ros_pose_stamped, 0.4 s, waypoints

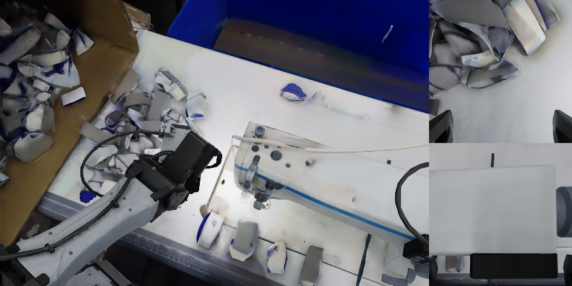R 273 -275 309, 47 0 -89, 1 -100 0, 98. L 280 223 89, 45 34 -82, 33 -92 -20, 78. Camera 46 27 812, 40 15 -90, 36 -93 0
right_pose: {position: {x: 0.2728, y: -0.2746, z: 0.3090}, orientation: {x: -0.971, y: -0.005, z: -0.240, w: 0.001}}
right_gripper: {position: 0.0980}
left_pose: {position: {x: 0.2800, y: 0.2227, z: 0.0889}, orientation: {x: -0.945, y: -0.137, z: -0.261, w: 0.144}}
left_gripper: {position: 0.0784}

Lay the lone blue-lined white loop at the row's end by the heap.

right_pose: {position: {x: 0.2727, y: -0.2746, z: 0.3092}, orientation: {x: -0.971, y: -0.005, z: -0.240, w: 0.001}}
right_gripper: {position: 0.0982}
left_pose: {position: {x: 0.4504, y: 0.2255, z: 0.0869}, orientation: {x: -0.940, y: -0.263, z: -0.206, w: 0.066}}
left_gripper: {position: 0.0791}
